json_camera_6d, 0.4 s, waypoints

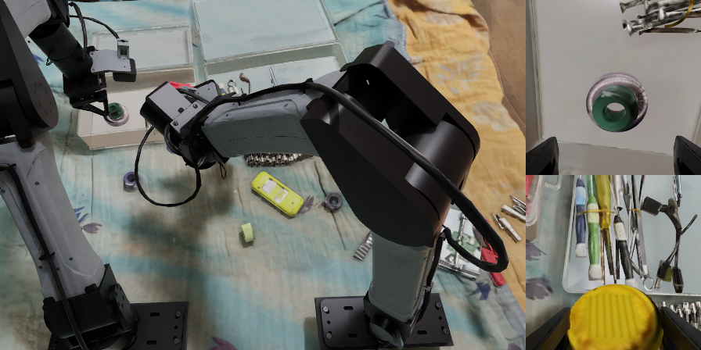R -68 -78 660, 11 -22 97, 92 -34 -18, 55. L -342 -167 722, 6 39 92, 27 88 -39, 73. Camera 638, 2 -50 -87
{"right": {"position": [-0.068, -0.078, 0.660], "rotation": [-0.374, -0.912, -0.169, 0.921, -0.343, -0.185], "gripper": 0.055}, "left": {"position": [-0.342, -0.167, 0.722], "rotation": [0.959, -0.277, 0.052, 0.275, 0.879, -0.389], "gripper": 0.073}}

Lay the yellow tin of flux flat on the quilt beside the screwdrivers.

{"right": {"position": [-0.108, -0.072, 0.646], "rotation": [-0.156, -0.882, -0.444, 0.988, -0.131, -0.085], "gripper": 0.015}, "left": {"position": [-0.341, -0.168, 0.723], "rotation": [0.952, -0.303, 0.033, 0.292, 0.876, -0.385], "gripper": 0.073}}
